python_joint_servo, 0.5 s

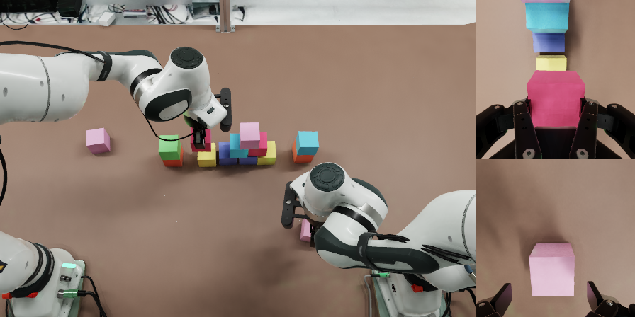R joints 31 -23 43 -168 23 141 -27, 109 -259 89, -4 -13 -99, 98 -19 -1, 88. L joints -24 15 -28 -119 9 131 32, 366 77 163, -2 0 -100, -100 -1 2, 54. Camera -147 -18 1094, 43 -2 -90, -2 -100 1
right.servo_j([0.545, -0.397, 0.759, -2.933, 0.410, 2.457, -0.471])
right.gripper.move(0.088)
left.servo_j([-0.427, 0.256, -0.490, -2.071, 0.149, 2.286, 0.557])
left.gripper.move(0.054)

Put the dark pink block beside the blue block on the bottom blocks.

right.servo_j([0.544, -0.419, 0.762, -2.940, 0.413, 2.448, -0.479])
left.servo_j([-0.519, 0.463, -0.439, -1.953, 0.284, 2.354, 0.439])
left.gripper.move(0.014)
